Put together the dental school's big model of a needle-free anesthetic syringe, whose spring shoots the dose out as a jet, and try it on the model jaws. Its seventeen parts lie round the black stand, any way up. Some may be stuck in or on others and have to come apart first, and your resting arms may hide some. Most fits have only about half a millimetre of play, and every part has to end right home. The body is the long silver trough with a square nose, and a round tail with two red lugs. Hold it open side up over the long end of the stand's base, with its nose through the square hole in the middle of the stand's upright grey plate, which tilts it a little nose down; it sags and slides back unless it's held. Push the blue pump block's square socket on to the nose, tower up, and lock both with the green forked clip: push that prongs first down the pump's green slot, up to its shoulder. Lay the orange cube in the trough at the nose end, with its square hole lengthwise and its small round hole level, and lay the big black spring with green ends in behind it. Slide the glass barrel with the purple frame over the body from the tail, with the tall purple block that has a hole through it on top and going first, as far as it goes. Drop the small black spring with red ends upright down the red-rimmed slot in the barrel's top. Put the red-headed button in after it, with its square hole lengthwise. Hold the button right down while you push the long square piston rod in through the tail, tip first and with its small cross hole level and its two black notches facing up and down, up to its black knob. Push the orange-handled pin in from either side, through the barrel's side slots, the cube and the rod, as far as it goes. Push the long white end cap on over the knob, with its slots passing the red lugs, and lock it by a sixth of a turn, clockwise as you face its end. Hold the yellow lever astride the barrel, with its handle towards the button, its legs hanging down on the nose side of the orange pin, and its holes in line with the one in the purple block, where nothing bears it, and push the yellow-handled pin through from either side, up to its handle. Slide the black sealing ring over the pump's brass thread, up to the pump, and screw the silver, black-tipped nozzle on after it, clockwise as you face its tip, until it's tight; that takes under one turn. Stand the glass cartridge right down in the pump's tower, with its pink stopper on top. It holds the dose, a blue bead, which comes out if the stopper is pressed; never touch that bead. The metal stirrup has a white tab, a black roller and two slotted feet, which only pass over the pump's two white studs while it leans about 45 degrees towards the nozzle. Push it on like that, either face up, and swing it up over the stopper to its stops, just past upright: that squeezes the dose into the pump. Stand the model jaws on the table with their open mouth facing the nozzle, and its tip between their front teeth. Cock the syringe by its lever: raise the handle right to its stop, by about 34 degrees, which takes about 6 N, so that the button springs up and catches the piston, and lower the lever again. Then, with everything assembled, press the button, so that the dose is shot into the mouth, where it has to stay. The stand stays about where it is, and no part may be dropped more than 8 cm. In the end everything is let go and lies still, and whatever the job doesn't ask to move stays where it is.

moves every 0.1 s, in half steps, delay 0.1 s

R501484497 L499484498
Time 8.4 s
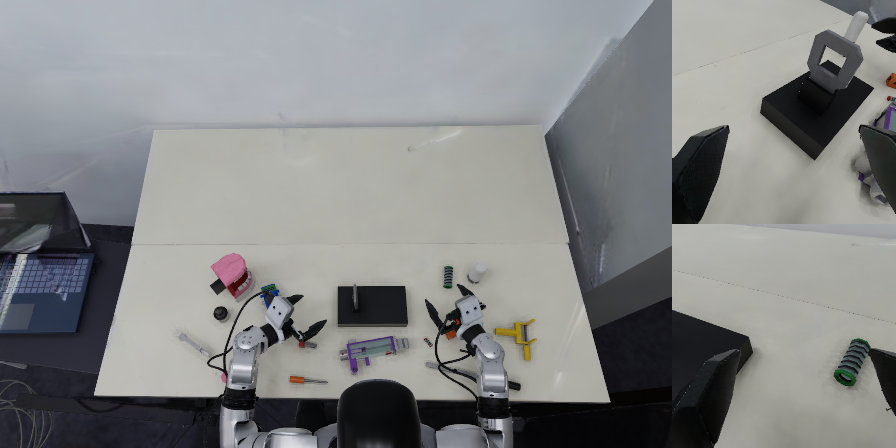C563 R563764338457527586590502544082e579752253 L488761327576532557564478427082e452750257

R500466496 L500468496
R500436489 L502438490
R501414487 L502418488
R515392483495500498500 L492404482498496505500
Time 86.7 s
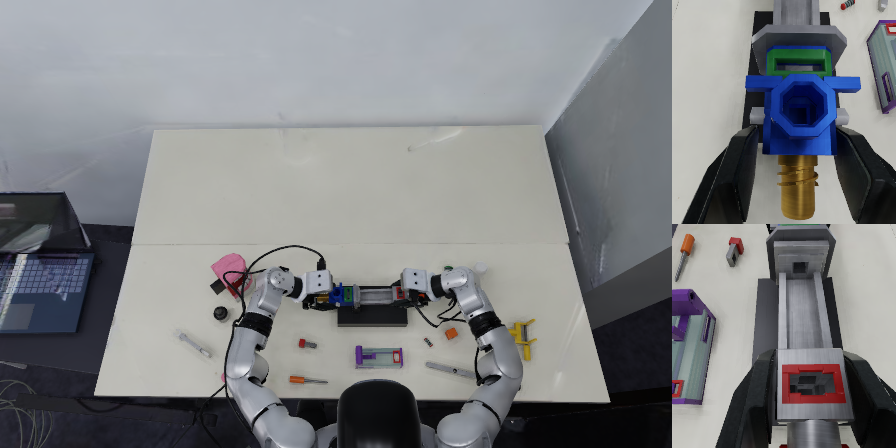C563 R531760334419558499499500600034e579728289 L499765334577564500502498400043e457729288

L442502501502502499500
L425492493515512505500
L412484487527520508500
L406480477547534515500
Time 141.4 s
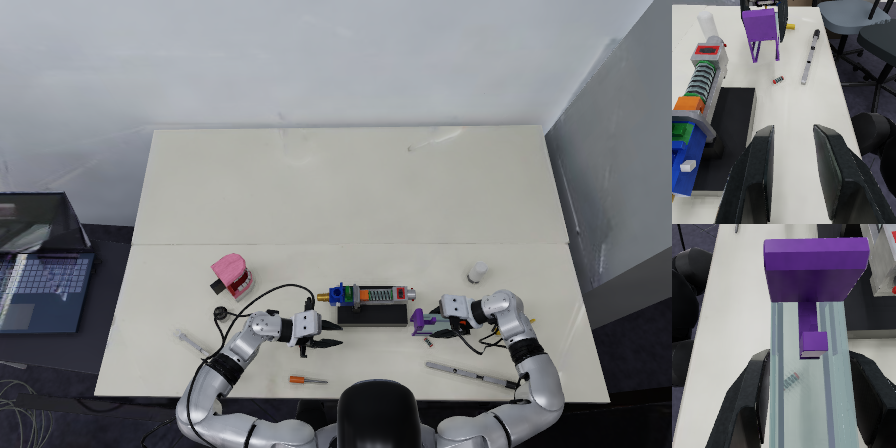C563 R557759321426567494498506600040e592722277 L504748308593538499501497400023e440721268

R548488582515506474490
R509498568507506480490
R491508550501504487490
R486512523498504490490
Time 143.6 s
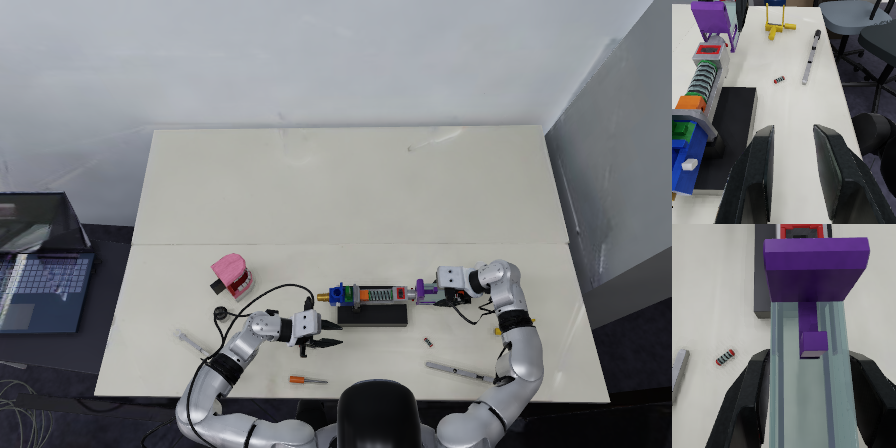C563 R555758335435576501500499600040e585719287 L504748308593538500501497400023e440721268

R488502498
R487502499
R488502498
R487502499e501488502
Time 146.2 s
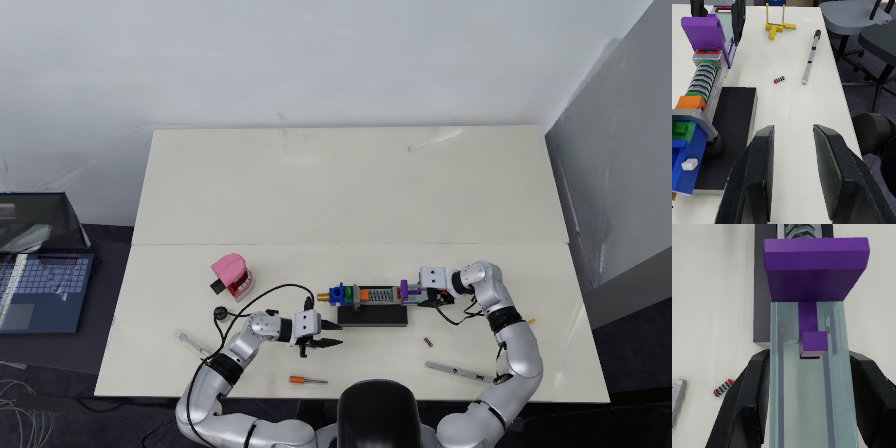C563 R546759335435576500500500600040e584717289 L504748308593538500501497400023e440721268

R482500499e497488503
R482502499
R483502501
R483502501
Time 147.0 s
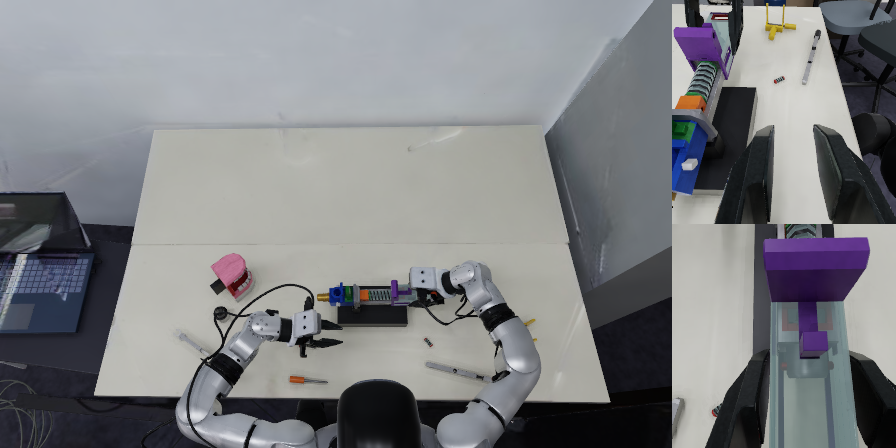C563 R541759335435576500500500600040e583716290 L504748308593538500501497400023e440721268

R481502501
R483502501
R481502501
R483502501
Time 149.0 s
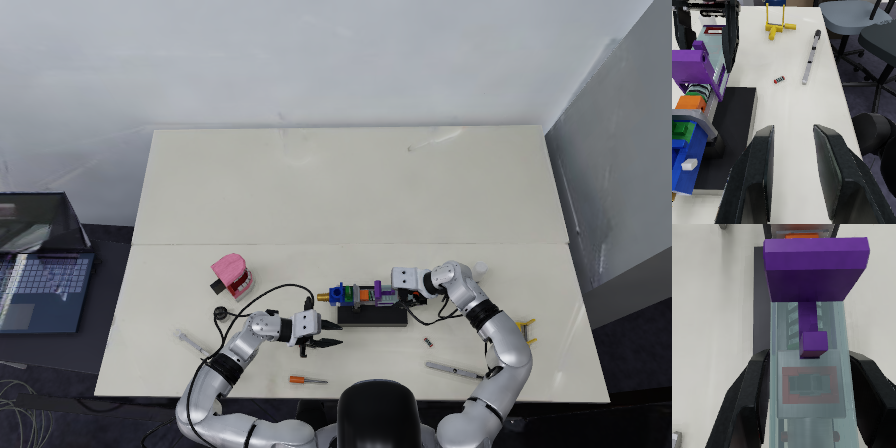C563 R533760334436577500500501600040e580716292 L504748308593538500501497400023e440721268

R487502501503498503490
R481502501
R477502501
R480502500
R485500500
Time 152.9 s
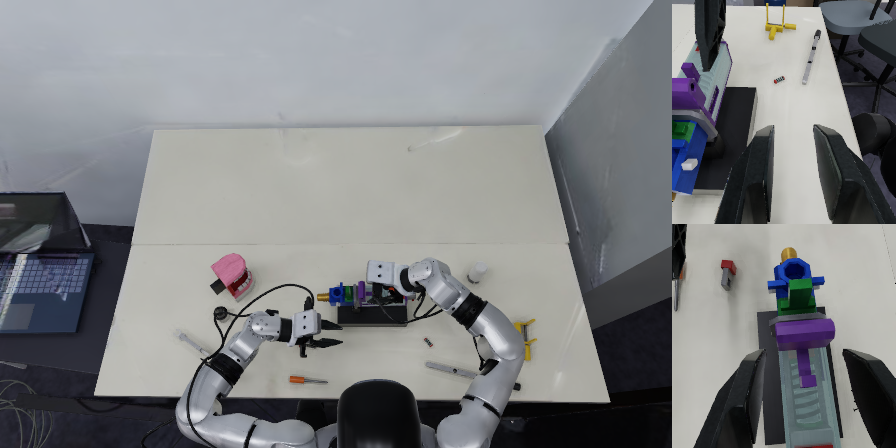C563 R516744333433574510514499599048e577712294 L504748308593538500501497400023e440721268

R485426433491542541500
R524450423488542549500
R560502420491534536500
R574536423497528523500e584564384
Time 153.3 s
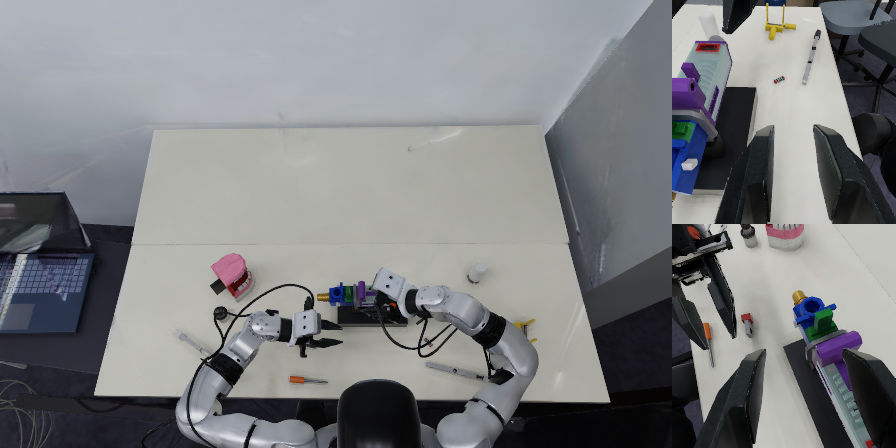C563 R519738321423559525540513591048e586717285 L504748308593538500501497400023e440721268

R578574437503526501500e563550382
R577588450507526486500
R582592474512530473500
R585600481511534469500
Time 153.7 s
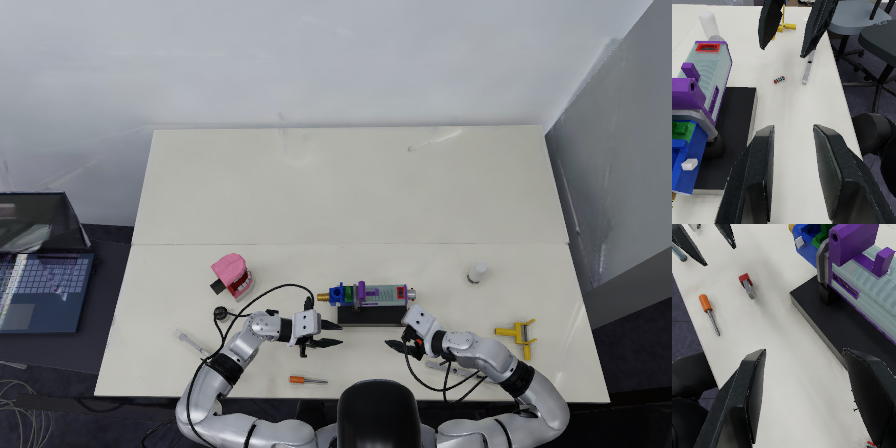C563 R534756309432564536556515581048e596725265 L504748308593538500501497400023e440721268

R587586491511534474500
R588576498510532478500
R581554503510526483500
R575540507508522488500
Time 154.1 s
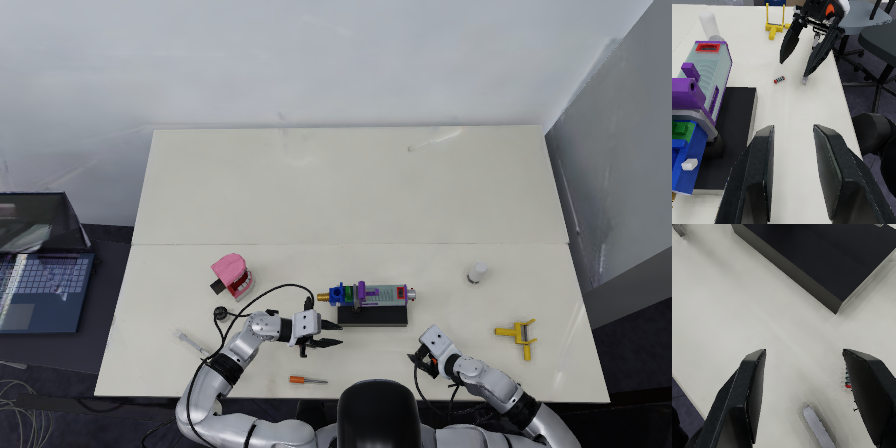C563 R550771308450571550573504568048e598725252 L504748308593538500501497400023e440721268

R562526504504516494500
R554520505505514496500
R533512501504508498500
R514506498
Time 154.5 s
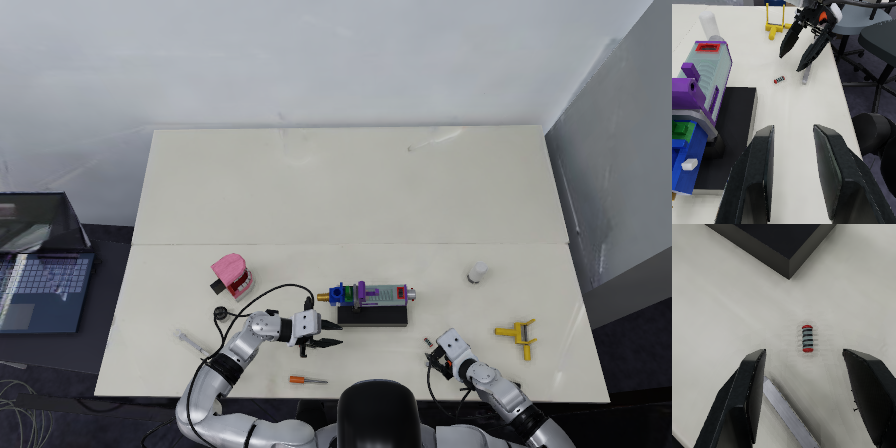C563 R559774309456570556579500561048e598725247 L504748308593538500501497400023e440721268

R505504496
R503506492
R502508490
R502506490
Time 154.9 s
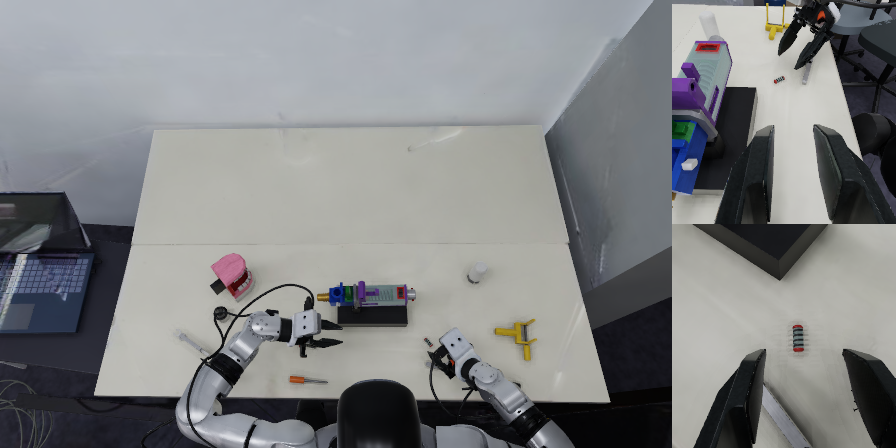C563 R559774309457570557579500561048e598725246 L504748308593538500501497400023e440721268

R501504493
R498502496
hold
hold
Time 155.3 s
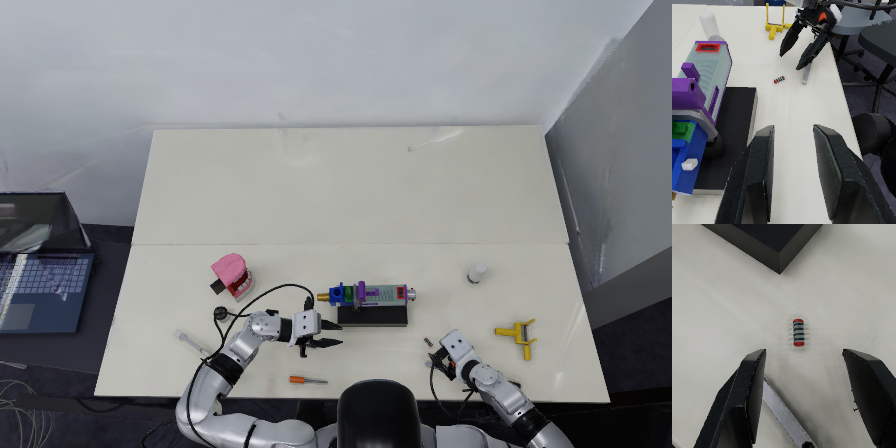C563 R559774309457570557579500561048e598725246 L504748308593538500501497400023e440721268

R496506502498500501479
R495512504498500501479
R496516506500500500489
R498520505
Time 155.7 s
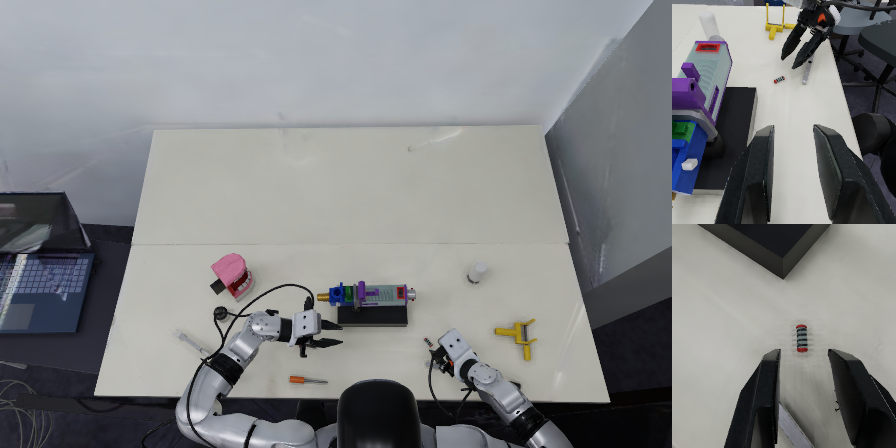C563 R558775309456569557579500561028e598726247 L504748308593538500501497400023e440721268

R499518507
R497516508
R497520508
R495522509
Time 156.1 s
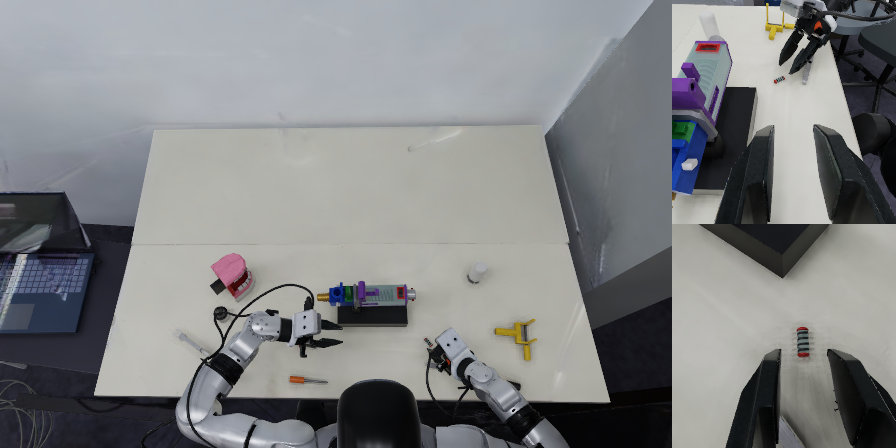C563 R557778311455569557579500561028e597729248 L504748308593538500501497400023e440721268

R498522505
R499520503
R498518505
R497518508
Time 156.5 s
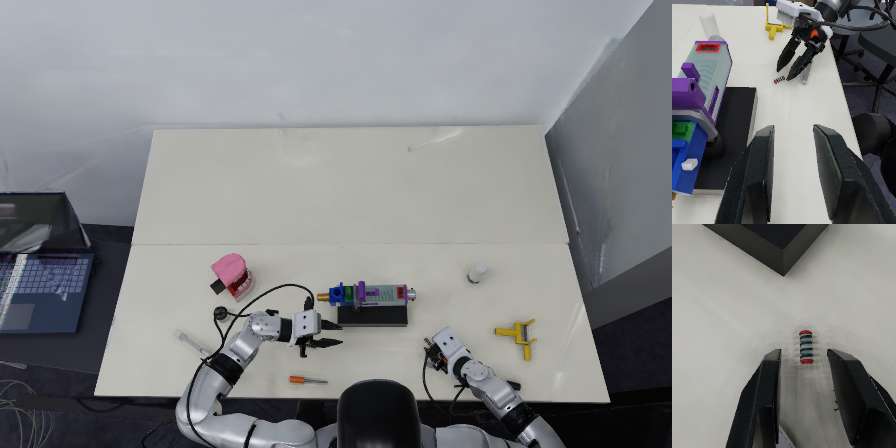C563 R556781312455569557579500561028e596732249 L504748308593538500501497400023e440721268

R497518508
R500516504
R501510502
R502506499
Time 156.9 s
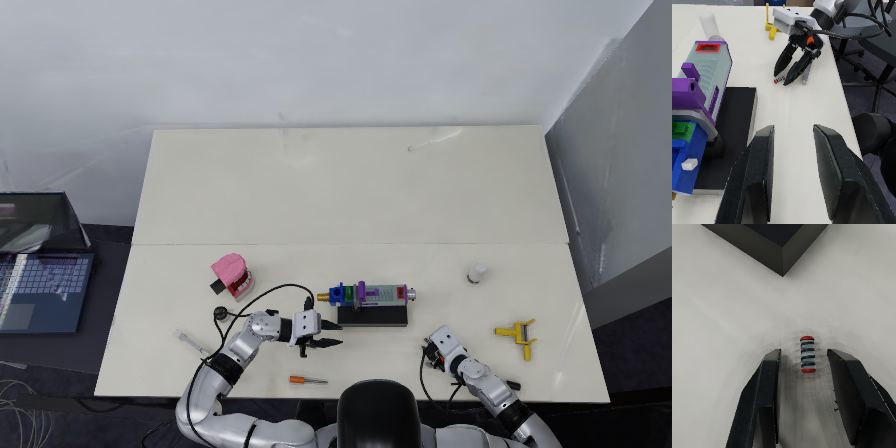C563 R555783313456570557579500561028e595733250 L504748308593538500501497400023e440721268

hold
hold
hold
R500500500497500499472
R500500500497500499472
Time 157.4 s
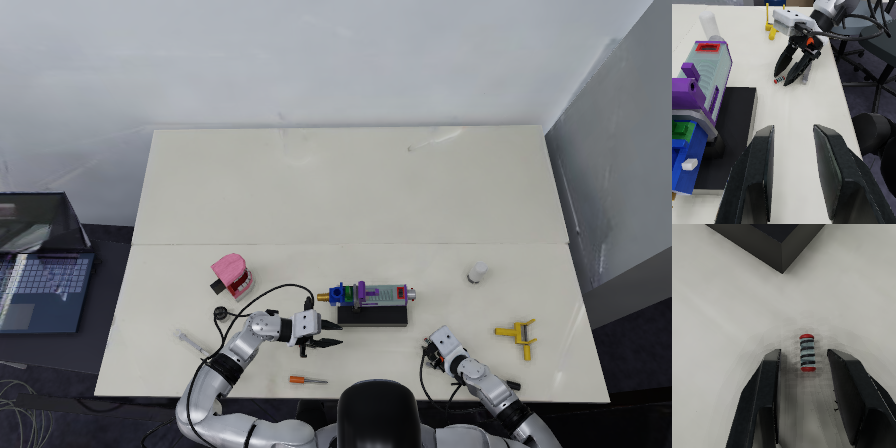C563 R556783313456570557579500561014e595734250 L504748308593538500501497400023e440721268

R499502498498500501486
R499500498498500501492
R499500498500500500492
R499500498500500500492
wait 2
R499490498
R499480498
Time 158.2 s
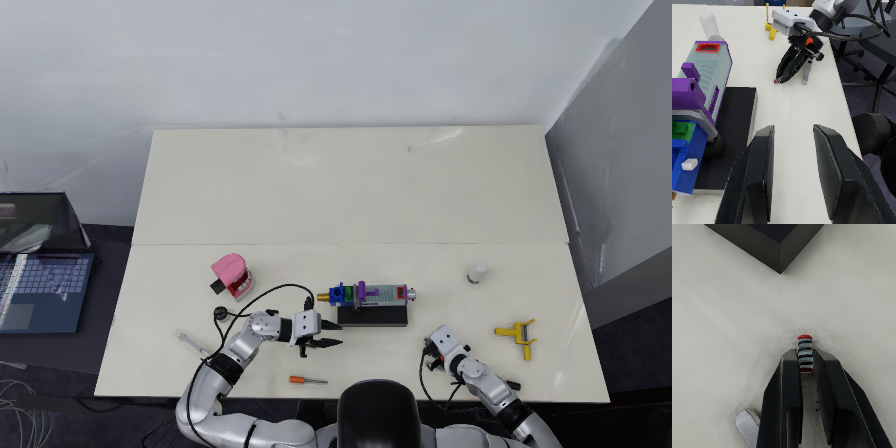C563 R555783313456570556579500561008e595733251 L504748308593538500501497400023e440721268

R498468501
R498464505503500503492
R498476505
R500486504
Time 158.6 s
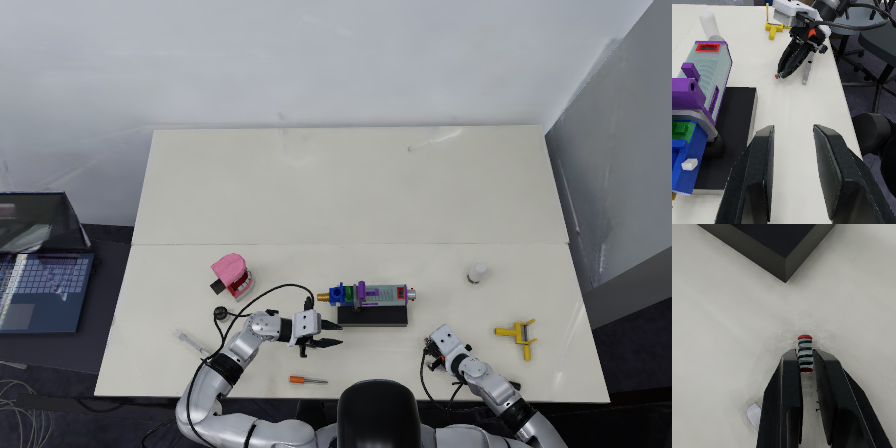C563 R555779313456570556579500562008e596731251 L504748308593538500501497400023e440721268

R500494504
R502496504
R502496504
R502496504
R502496504
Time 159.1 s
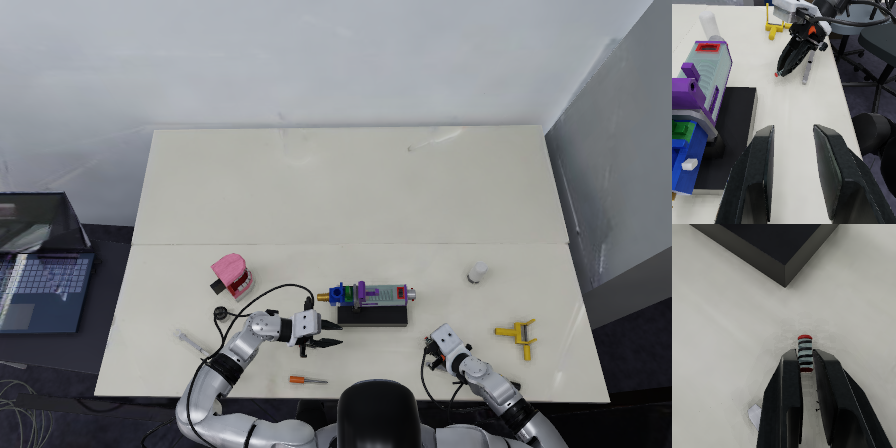C563 R555778313456569557579500562008e596731251 L504748308593538500501497400023e440721268

hold
hold
hold
R494486500509498496492
R489474500518496492492
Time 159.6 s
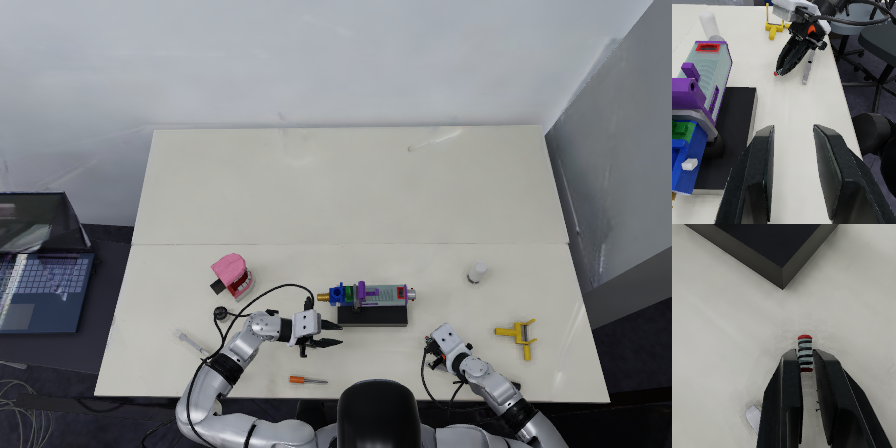C563 R555777313456569557579499562008e596730250 L504748308593538500501497400023e440721268

R485456506534490483492
R484442513546486474492
R484436520556476463492
R485436521561468459492
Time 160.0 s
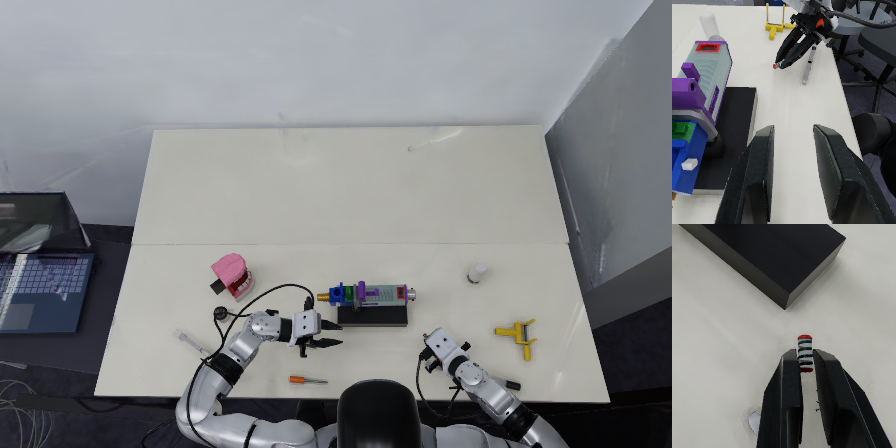C563 R553769314459560569572475565008e597728249 L504748308593538500501497400023e440721268

R484448520562458456492
R484454518563452458492
R483460516559444460492
R484468513555440461492
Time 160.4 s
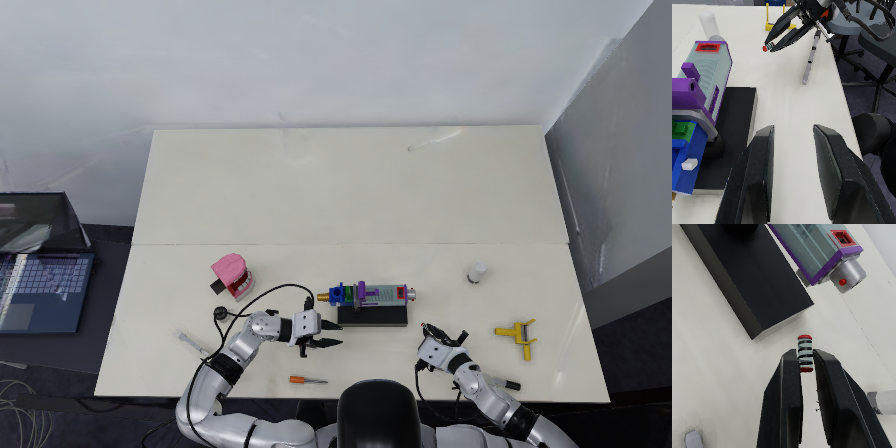C563 R551760318453544576543436564008e599723250 L504748308593538500501497400023e440721268

R483472511554436462492
R484474509552434463492
R485478506546434461492
R486484504544434460492
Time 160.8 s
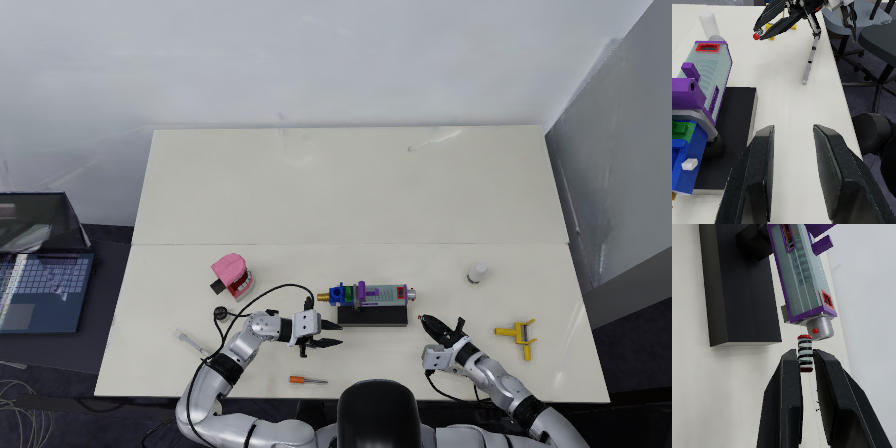C563 R548753321433532567504412547008e599720254 L504748308593538500501497400023e440721268

R487488505541434459492
R491492504540434457492
R491494504539436453492
R493496503538440451492
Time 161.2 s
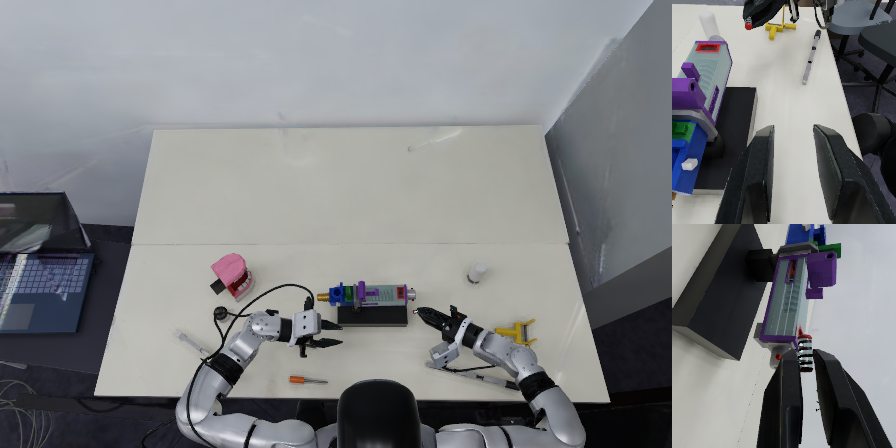C563 R544749323418535545468406514008e598720263 L504748308593538500501497400023e440721268

R494494507537444450492
R494496507538446447492
R493496509539450444492
R492494512543452443492
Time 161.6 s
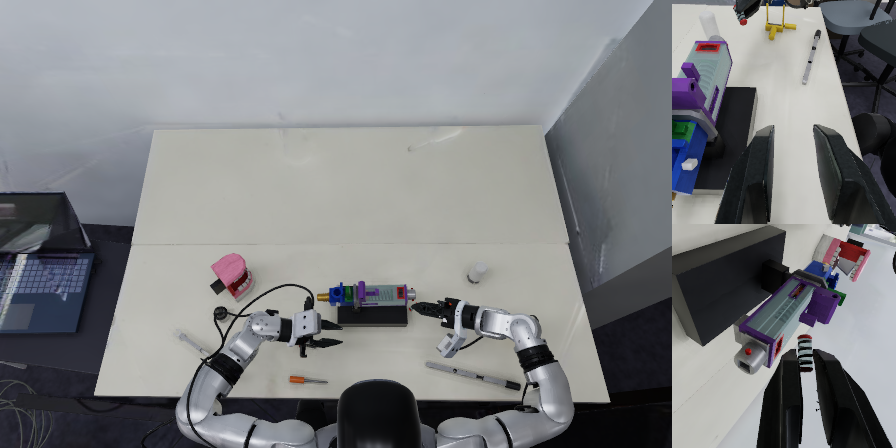C563 R541746324418551527443422474008e595719273 L504748308593538500501497400023e440721268

R492492517547458441492
R489492520550464440492
R485492521554472442492
R482490525556478444492
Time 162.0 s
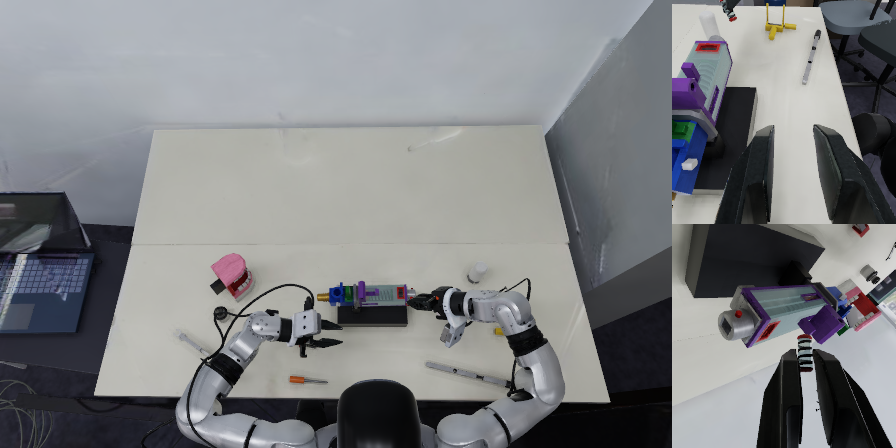C563 R539743327433569527432457440008e591716280 L504748308593538500501497400023e440721268

R482496529553486451492
R480496535552492459492
R490512537542498467492
R495522539536502472492
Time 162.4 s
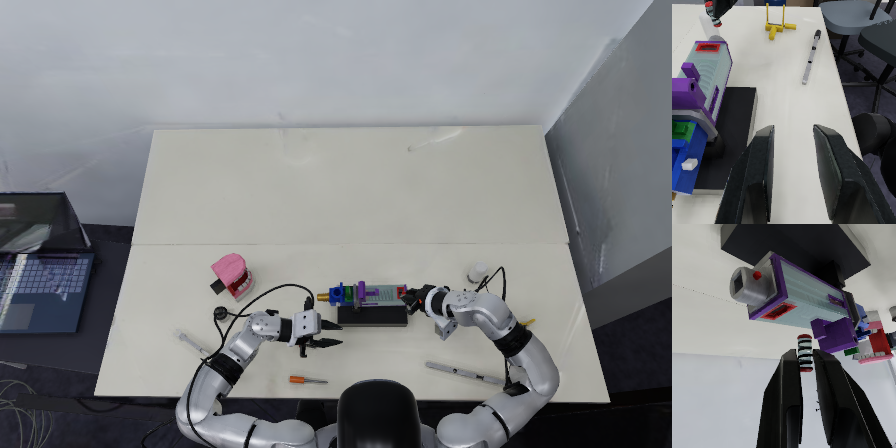C563 R536745331450575543431495428008e589715283 L504748308593538500501497400023e440721268

R500526530523502484492
R501528519512502493492
R503514512507502497492
R498502510
